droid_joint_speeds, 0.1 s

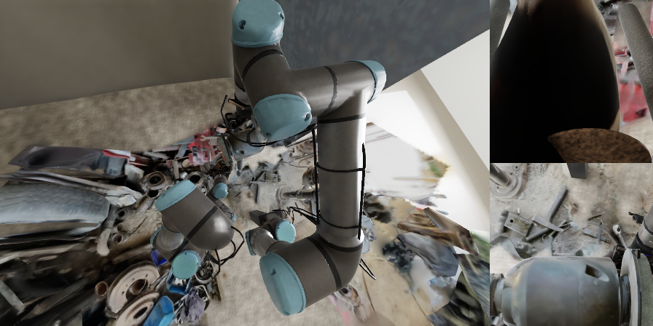R joints 94 -86 55 -60 -96 -4, 463 -116 696, 1 -10 -100, -13 99 -10, 87. L joints 34 -56 142 -205 -61 -41, 477 9 141, 64 -8 -76, 12 99 0, 76. Camera 232 10 1135, 22 -18 -96, -25 -96 12

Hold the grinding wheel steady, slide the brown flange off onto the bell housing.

[0.00, 0.00, 0.00, 0.00, 0.00, 0.00, 0.00, 0.00, 0.05, -0.01, -0.04, 0.00, -0.01, 0.24]
